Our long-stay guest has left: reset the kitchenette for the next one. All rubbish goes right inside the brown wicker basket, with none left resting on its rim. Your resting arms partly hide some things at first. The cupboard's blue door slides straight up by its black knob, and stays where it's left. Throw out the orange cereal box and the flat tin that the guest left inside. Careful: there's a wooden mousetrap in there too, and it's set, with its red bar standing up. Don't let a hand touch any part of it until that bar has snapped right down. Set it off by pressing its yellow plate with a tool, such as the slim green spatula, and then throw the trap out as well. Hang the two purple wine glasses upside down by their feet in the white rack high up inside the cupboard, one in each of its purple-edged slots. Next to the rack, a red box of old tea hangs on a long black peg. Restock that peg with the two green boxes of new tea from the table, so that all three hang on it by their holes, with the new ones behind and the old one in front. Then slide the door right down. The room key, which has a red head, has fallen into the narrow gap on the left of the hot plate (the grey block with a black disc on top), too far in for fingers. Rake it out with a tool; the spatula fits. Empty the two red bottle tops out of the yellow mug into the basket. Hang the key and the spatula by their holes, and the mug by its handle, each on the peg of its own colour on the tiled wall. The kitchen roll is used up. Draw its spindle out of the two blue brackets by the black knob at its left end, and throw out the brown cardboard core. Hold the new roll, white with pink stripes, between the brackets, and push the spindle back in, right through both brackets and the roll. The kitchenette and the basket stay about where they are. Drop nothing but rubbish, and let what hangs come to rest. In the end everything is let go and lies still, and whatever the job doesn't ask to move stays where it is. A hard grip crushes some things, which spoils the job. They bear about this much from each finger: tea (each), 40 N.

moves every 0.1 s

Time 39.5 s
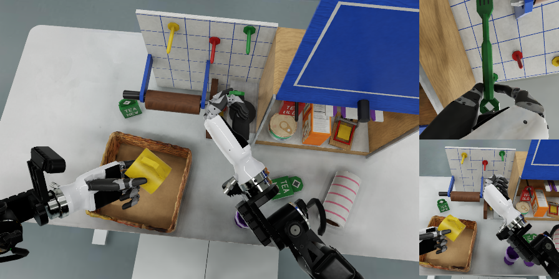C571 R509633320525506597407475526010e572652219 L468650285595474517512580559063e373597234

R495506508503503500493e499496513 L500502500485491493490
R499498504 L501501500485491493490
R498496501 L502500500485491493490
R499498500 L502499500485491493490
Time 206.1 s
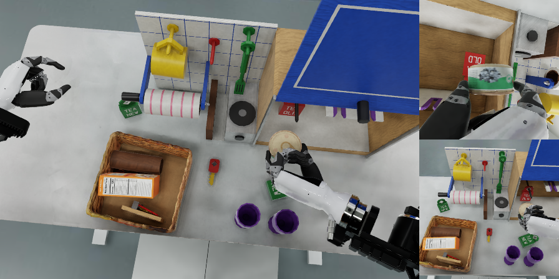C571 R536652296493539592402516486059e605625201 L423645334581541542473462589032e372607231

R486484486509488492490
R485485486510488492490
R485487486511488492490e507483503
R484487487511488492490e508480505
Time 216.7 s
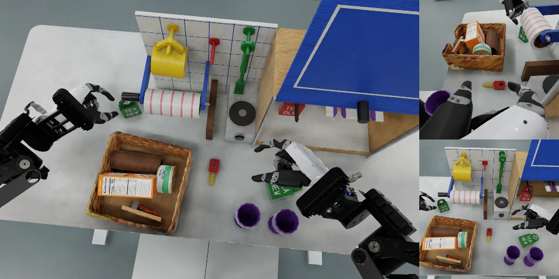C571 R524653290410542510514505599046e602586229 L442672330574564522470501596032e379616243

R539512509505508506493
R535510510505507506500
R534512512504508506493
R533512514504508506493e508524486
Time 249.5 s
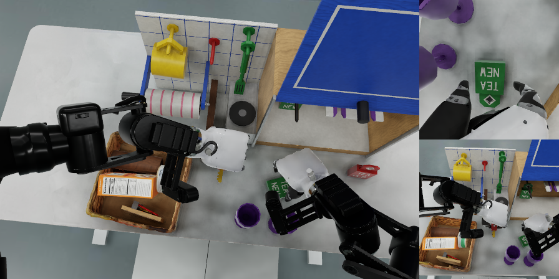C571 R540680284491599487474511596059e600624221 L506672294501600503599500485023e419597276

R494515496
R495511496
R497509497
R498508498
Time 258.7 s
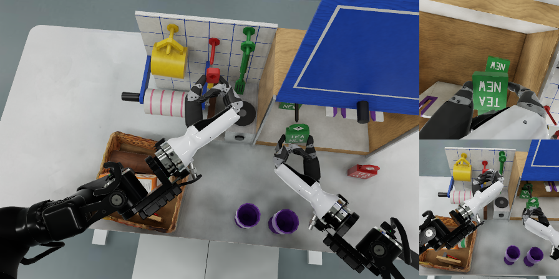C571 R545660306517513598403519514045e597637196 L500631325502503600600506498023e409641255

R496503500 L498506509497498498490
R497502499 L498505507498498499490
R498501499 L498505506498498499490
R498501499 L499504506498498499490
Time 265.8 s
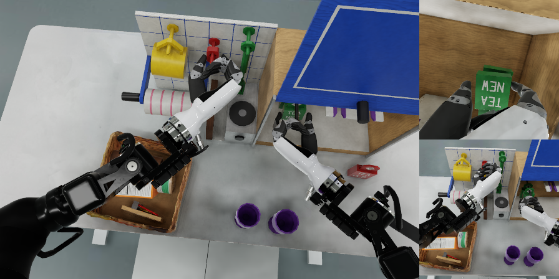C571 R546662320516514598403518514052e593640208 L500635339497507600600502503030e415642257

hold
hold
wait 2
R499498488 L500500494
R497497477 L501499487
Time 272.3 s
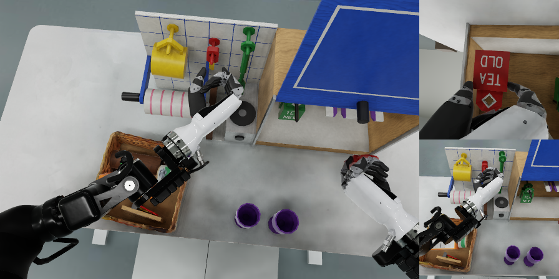C571 R579661293529543586404509528045e608613184 L500635331497507600600502503030e413643255

R465484511502497499490
R477488508502498500490e495516502
R477489507502498500490e494520503
R469492506500497500490
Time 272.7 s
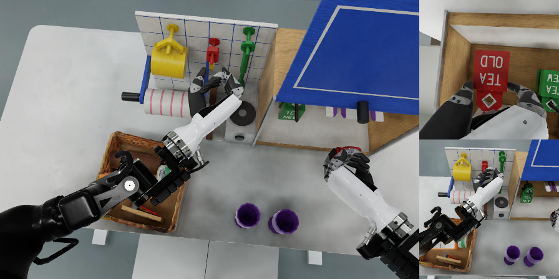C571 R568657296527542587404511525045e606618186 L500635331497507600600502503030e413643255

R468488509501497501490
R468487510501497501490
R465488509500497500490e490526516
R472488508e489525512
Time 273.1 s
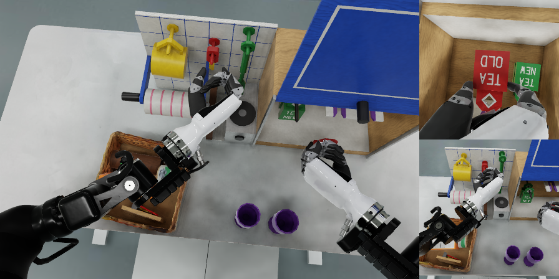C571 R556654299525543587403512522045e604625192 L500635331497507600600502503030e413643255

R474492506500499502490
R477495505499499501490
R483493505
R487495506500500501490e489517509
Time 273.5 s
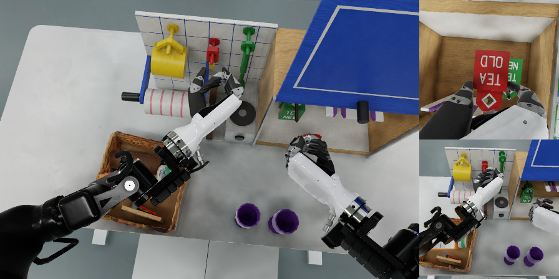C571 R549653301524544587403511521045e602630196 L500635331497507600600502503030e413643255

R487498506e487519510
R484497505500499502490
R490496503
R494497505500500500490
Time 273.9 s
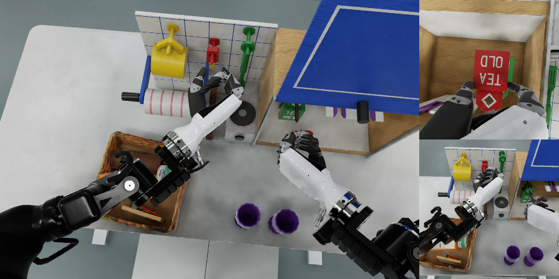C571 R545653303524546586403511521045e598635200 L500635331497507600600502503030e413643255

R495500505
R495498506501501500490
R496499506
R495499505500501501490
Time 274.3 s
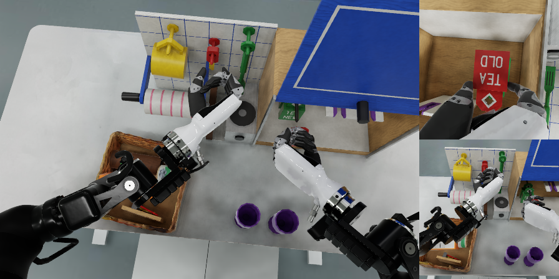C571 R543653305525546585403511522045e597637202 L500635331497507600600502503030e413643255

R496499505
R496499504
R498499503
R499499502
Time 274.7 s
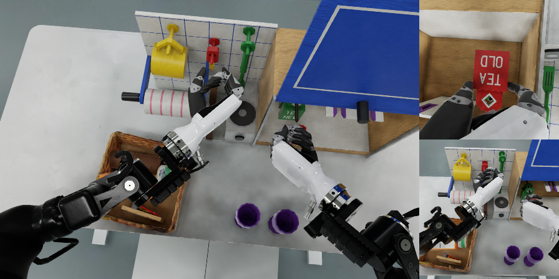C571 R542654306525546585403511522045e596638204 L500635331497507600600502503030e413643255

hold
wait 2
R500499503
R501499505
R500498505
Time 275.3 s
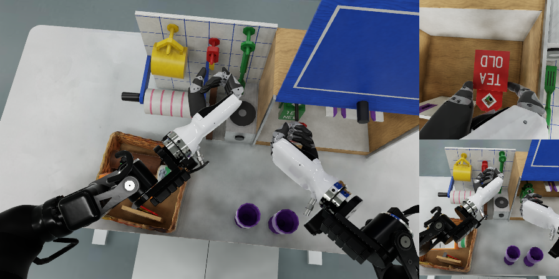C571 R543653307525546585403511523045e596638205 L500635331497507600600502503030e413643255

R499498505
R499499506
R499500506
R499499506
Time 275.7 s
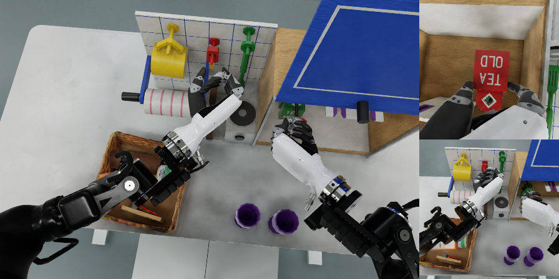C571 R543653309525546585403511523045e595638207 L500635331497507600600502503030e413643255

R500499506
R500499505
R499500505
R499500506
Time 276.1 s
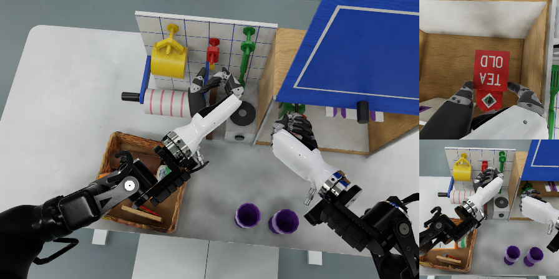C571 R543654312525546585403511523045e595638209 L500635331497507600600502503031e413643255

R500499506
R500499506
R499500506
R499500506
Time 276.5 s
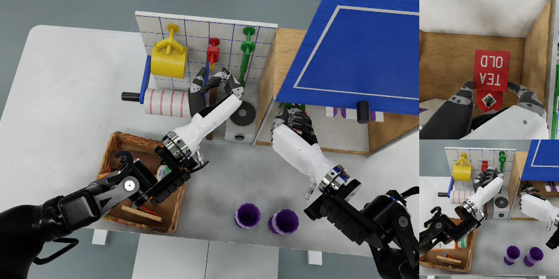C571 R543654314525546585403511523045e594638210 L500635331497507600600502503031e413643255

R500499503
Re496504500
Re497504499
hold
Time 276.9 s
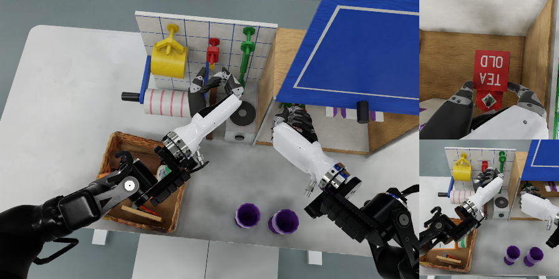C571 R543653315525546585403511523045e594639211 L500635331497507600600502503031e413643255

hold
hold
R499502500 L501494491502501504500
R499502500 L503489481505502507500
R500502500500500500516 L504483474509503508500
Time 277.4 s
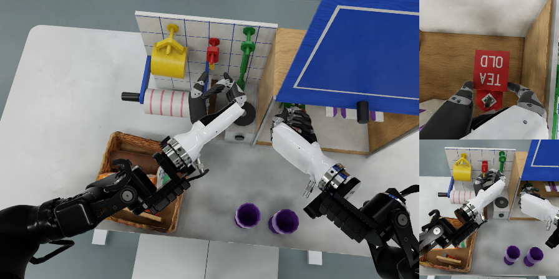C571 R543654315525546585403511523045e593639211 L501632326498502600600508501031e412642255

R500501500500500500516 L504482471511504509500
R500500500500500500513 L503487481508503506500
R500500500500500500505 L502488482509503507500
L502485476514505509500
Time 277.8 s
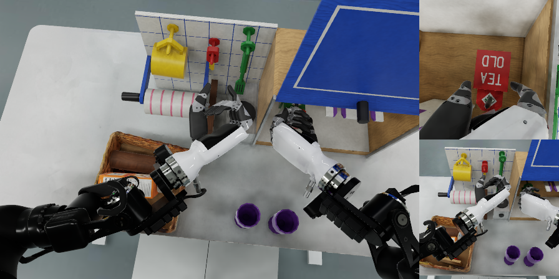C571 R543654315525546585403511523052e594639210 L503626316504487599598519498031e408640256

R497498488 L503485475516507509500
R494496476 L502488478516506510500
R498495471501497500500 L501490481516506509500
R503494472503494500500 L500492482516507509500
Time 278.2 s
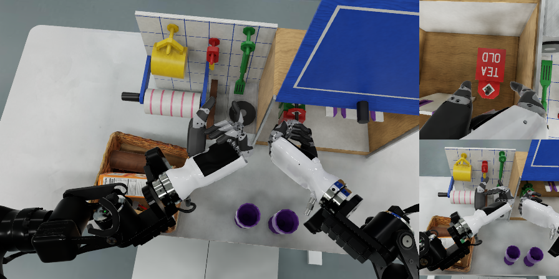C571 R541651306521544587402509519052e596638203 L504621307517465592594532495031e402636256

R506496470503493500500 L499494485517506509500
R507498467503494501500 L499494487517506508500
R506501464503495501506 L499497490514505507500
R504504462503496501506 L498498493513504507500
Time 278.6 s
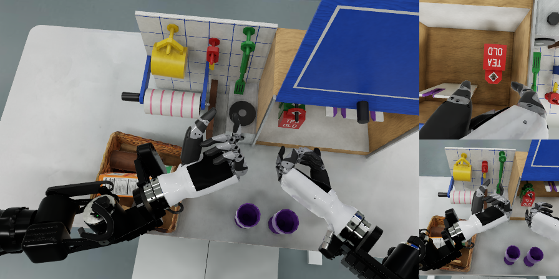C571 R543648293513537592401506511055e599632188 L504618301529447580590543496031e397631256

R503505464502497502500e498487458 L499498494511503506500
R501508463501498502505e495487459 L498499496510503506500
R498510461501498502500 L499499495511504506500
R497510460500498502500 L498500496511503506500
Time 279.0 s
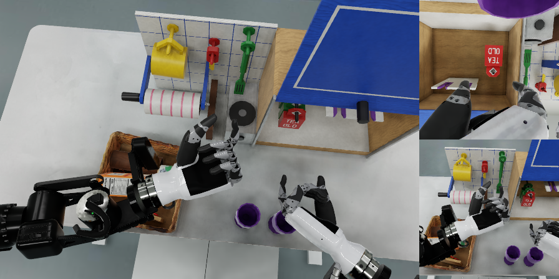C571 R542648279508532594400503508057e598626173 L504618298538438569586550498031e394628256

R498509473 L499500498507502504500
R497510474499499502500 L499500498508502504500
R495508469 L499500496511503506500
R494512465499499502500e495475477 L498501497511503506500
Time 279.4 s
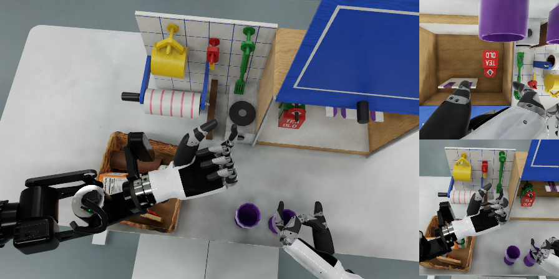C571 R540651267506531595400501506058e594620162 L503617296545432558583556501031e393625256

R494515466500499502505e496476482 L498500496513504507500
R495519467500499500505 L498501496515504508500
R498514479 L498501499510502506500
R499516485 L498501499510502506500
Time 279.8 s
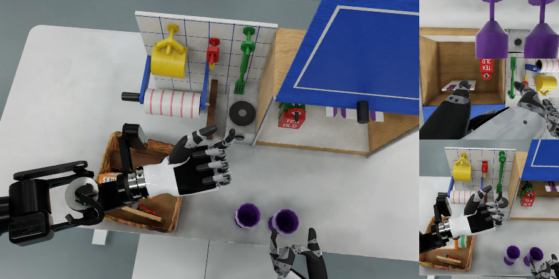C571 R538657256504530595400500504060e592615156 L503618294554427543578562507031e391621256

R496522484 L498501495515504508500
R498526493501503500500 L497502496517505509496
R500526503502504500500 L497503497517505509500
R501513507502503500500 L497503498517504510500
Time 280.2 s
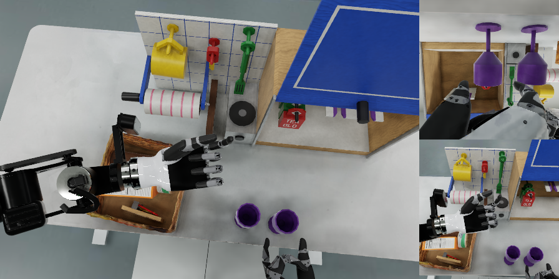C571 R536667253506530595400501506060e588619154 L503618291564427523572568516031e390618257

R501501505 L498503498517504510500
R501498502 L498503498517504509500e497493500
R501499502 L497504498517504509500
L497505498516503509500
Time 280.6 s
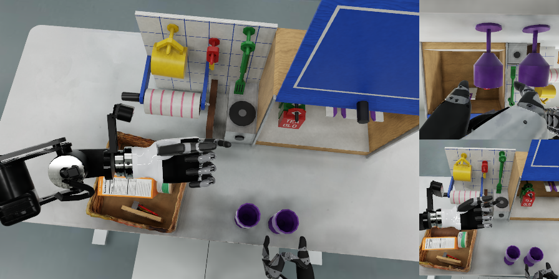C571 R537667254507529595400500507060e587621154 L502621289575434498563571531031e389614257

L497504498516503509500
L498505498517504510500
L498505499517504510500
L498506499517504509500
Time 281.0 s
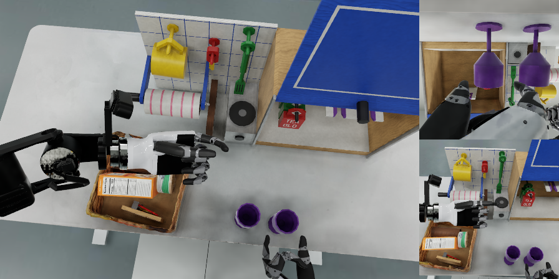C571 R537667254507529596400500507060e587621154 L502623287583448478556570545031e388610258

L498506499517503509500
L498507498517503509500
L498507497517504509500
L498508497516504509500
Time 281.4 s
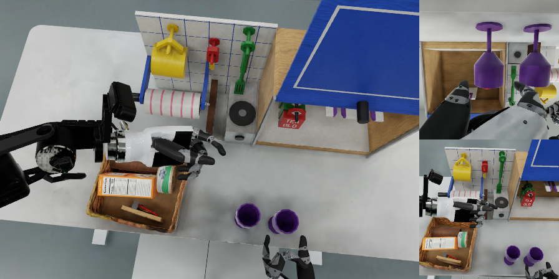C571 R537667254507529596400501507060e587621154 L501627286587467463550564559031e388607258

L499508497517504509500
L499509497517504510500
L499509497517504509500
L499510497517504509500
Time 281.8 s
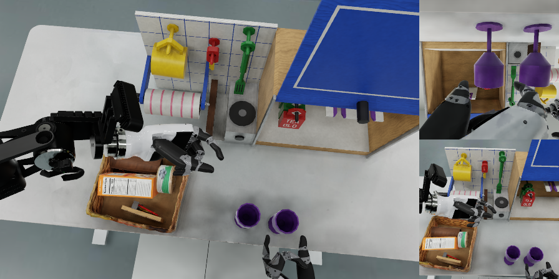C571 R537667254507529596400501507060e587621154 L501631285587487453546555570031e388604259

L500510496516504509500
L500511496517505509500
L500512496517505508500
L501514495516504508500
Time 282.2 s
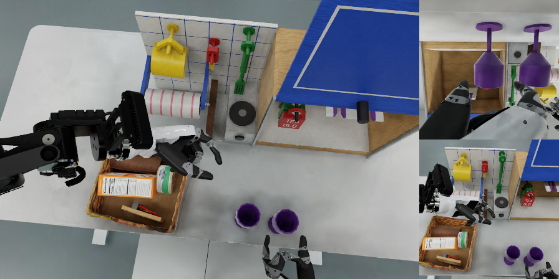C571 R537667254507529596400501507060e587621154 L500637283583514447544540580031e389602260

L502515494516505508500
L503516494516506508500
L503517494517505508500
L504519492517506508500
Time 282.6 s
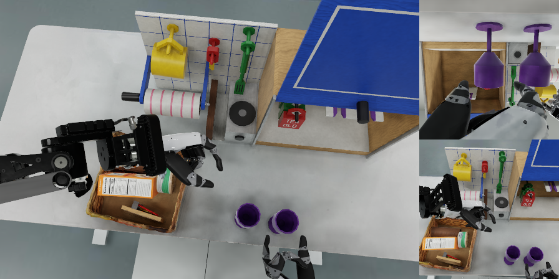C571 R537667254507529596400501507060e587621154 L501645281576538447546525585031e391601262

L505521491516506508500
L507526490516506508500
L509529488516507507500
L511530487513506505500
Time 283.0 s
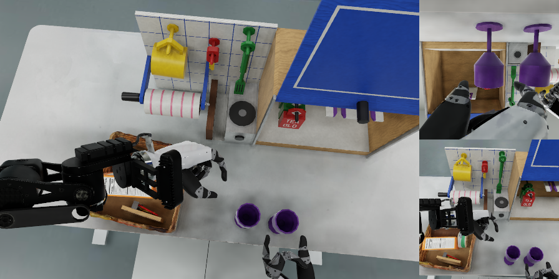C571 R537667254507529596400501507060e587621154 L504656278567558454552508585031e395604265

L511530486510505504500
L510526487506504503500
L510522489503503502500
L509520492502501501500
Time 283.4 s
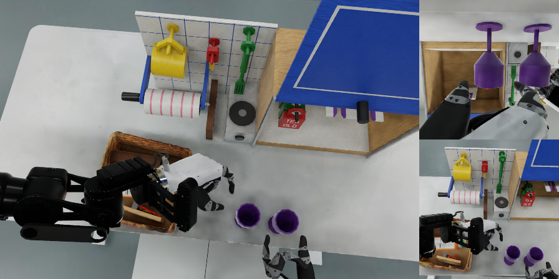C571 R537667254507529596400501507060e587621154 L508666273562565456556502583031e401609268

L509519492502500500500
L505512495
L504510496
L505511498500499499500
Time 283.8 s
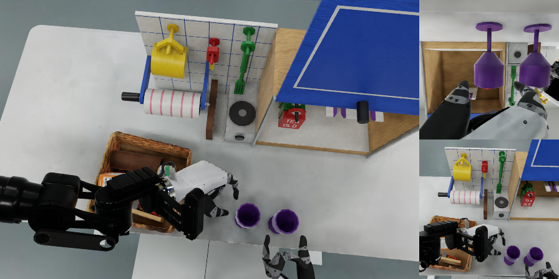C571 R537667254507529596400501507060e587621154 L510671271563565457556501583031e404613269

L505512496
L503507497e507499504
L503505498500500499500e506498504
L504505500
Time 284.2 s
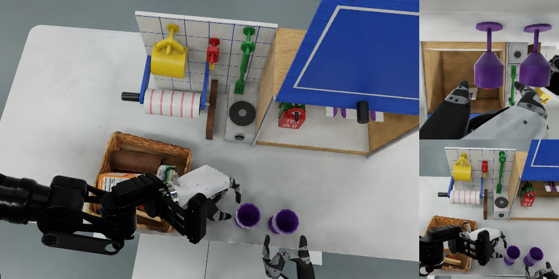C571 R537667254507529596400501507060e587621154 L512674270564564457555501583031e406615270

L503506499500499499500
L503505498
L503506498
L503505499
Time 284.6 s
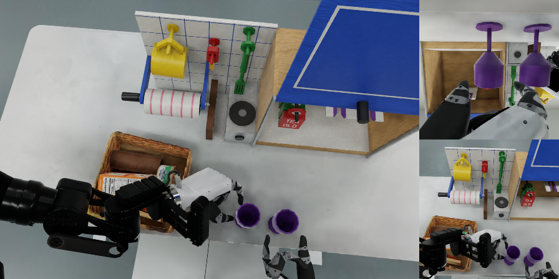C571 R537667254507529596400501507060e587621154 L513676269565563458555500584031e408616270

L502505499499499499500
L501503500
Le503496502
Le503495503
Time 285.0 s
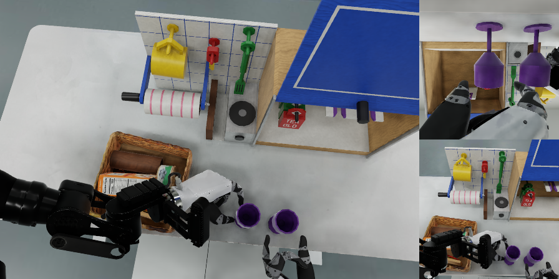C571 R537667254507529596400501507060e587621154 L513677268566562457554501584031e408617270

hold
hold
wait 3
R501503507 L505505498
R501507514 L511510495
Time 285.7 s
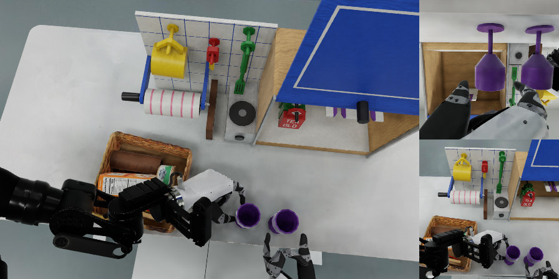C571 R537668256507529595400501507060e587622155 L515678269566563458554500584031e410617270

R500506514 L510511493
R500504511 L507509493
R499503508 L505507495
R499503506 L504506496
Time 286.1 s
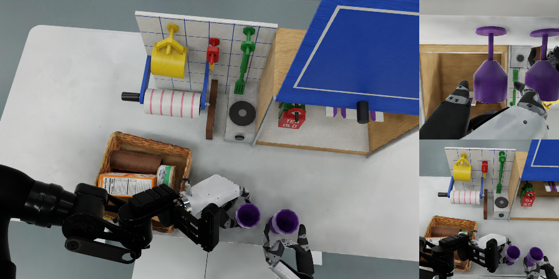C571 R538670260507529595400501508060e587627158 L518681266566562458554500584031e414620271

R499503506 L504505497
R499503506 L504506497
R499501503500500500460 L502504497501500501470
R499500500500499500460 L500502498501500501470
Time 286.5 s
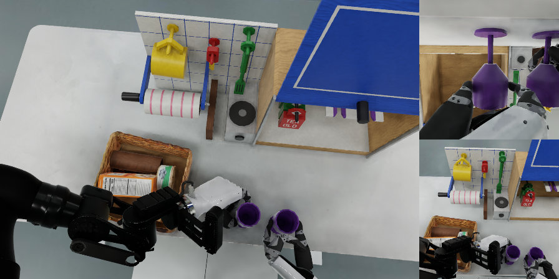C571 R538671262507529596400501508047e587629159 L519683266565563458554500584006e415622271

R499500499500499500460e504498502
R499500499500500500460
R499500500500500500460
hold
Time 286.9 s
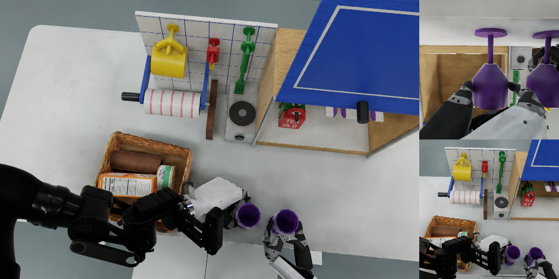C571 R538671262507529596400501507047e587628160 L519683265565563458554500584006e415621271

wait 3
R500488500 L500491500
R500477500 L500482500
R499471498 L500476502
R499470497 L500475502
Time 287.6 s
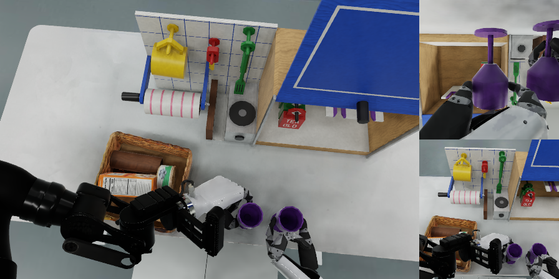C571 R538661262507528596400501508047e589624159 L519676265565563458554500584006e415618272

R499483497 L500480502
R499497498e506493502 L500487502
Re504497503 L499492501
L499493501
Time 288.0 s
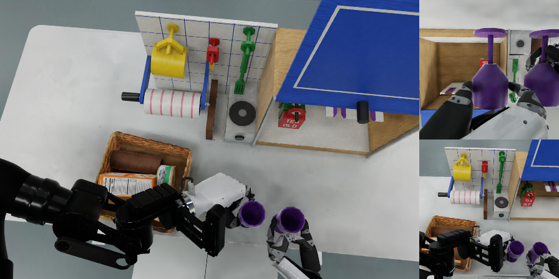C571 R537659262507529595400501507047e591621159 L520671265565563458554500584006e414615273

L499494501
L499494502e502488504
L499494501e503487504
L500495501
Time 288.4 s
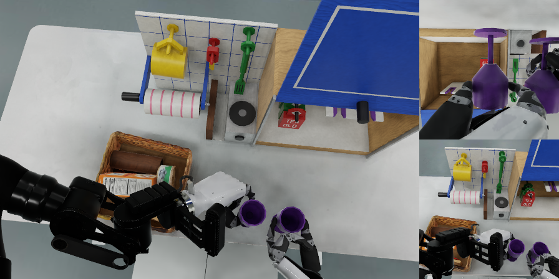C571 R537659262507529596400501507047e591621159 L519668265565563458554500584006e415611274

L500498501
hold
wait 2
R512498501502499497490
R523496502505497493490
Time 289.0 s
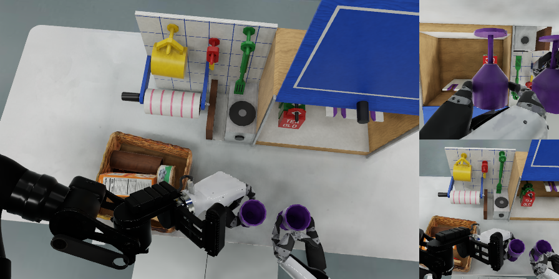C571 R541657263507525597400503507047e593619159 L519668265565563458554500584006e415611274

R523499500506497488490
R521499501507497485490
R517498502508498484490
R513500501508499483490
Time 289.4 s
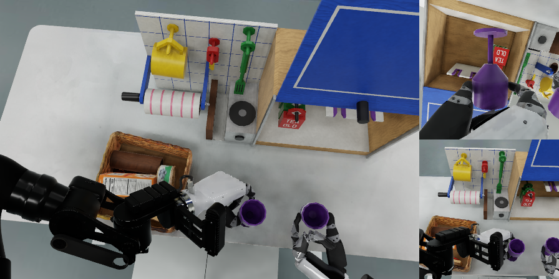C571 R549656264508511599403525505047e596614160 L519668265565563458554500584006e415611274

R510499501508500484490
R509498502508500484490
R507498503508501484490
R506499502508501484490
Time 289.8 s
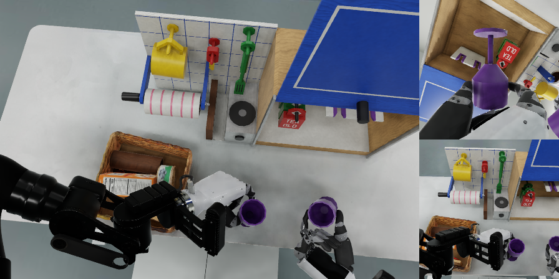C571 R553655265509496600413548510047e595613159 L519668265565563458554500584006e415611274

R505498502508501484490
R504498503507502483490
R503498503507502483490
R503497503507501484490
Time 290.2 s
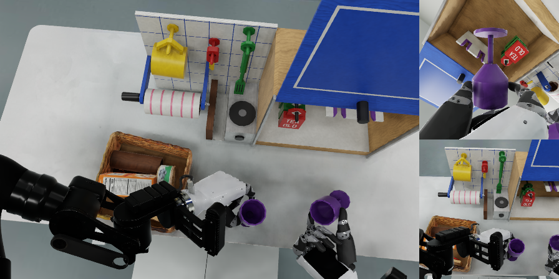C571 R555654267508483598428567518047e594614158 L519668265565563458554500584006e415611274

R503498503507501484490
R502498503507502484490
R502497504507502484490
R501496505507502483490
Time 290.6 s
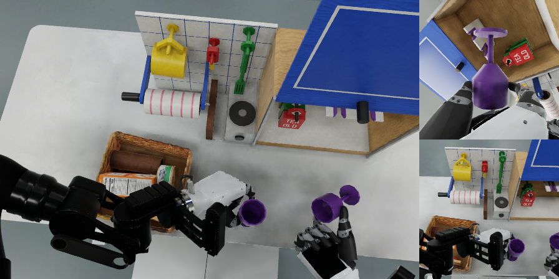C571 R556654268504472596448581526047e593616158 L519668265565563458554500584006e415611274

R501496505507502483490
R501496505507502484490
R501497505507502483490
R501497505507502483490e500508504
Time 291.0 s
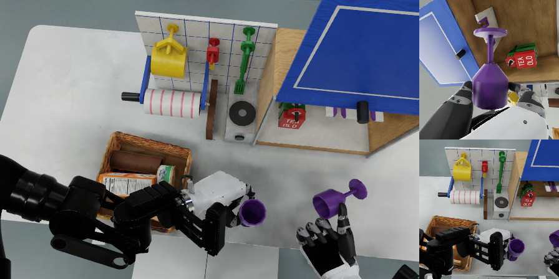C571 R557653270497462593472589536047e592619158 L519668265565563458554500584006e415611274

R500496506506502483490e500508505
R500496506506502482490
R500496506507502483490
R501497507506502483490
